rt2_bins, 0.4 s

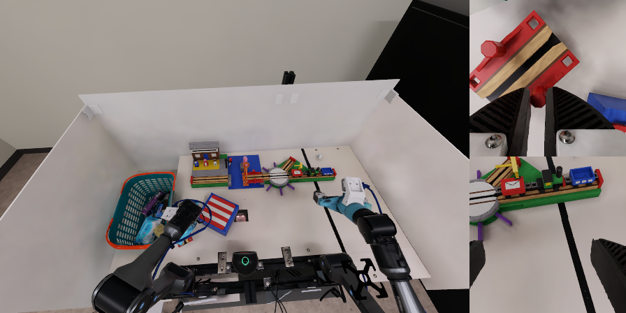R 215 -315 227, 70 -12 -70, -17 -99 0, 89. L 175 274 74, 9 25 -96, 94 -35 0, 12. Camera -68 77 866, 62 -3 -79, -7 -100 -1

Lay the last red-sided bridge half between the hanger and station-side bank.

0 128 128 128 128 128 128 9 162 128 140 142 99 81 255
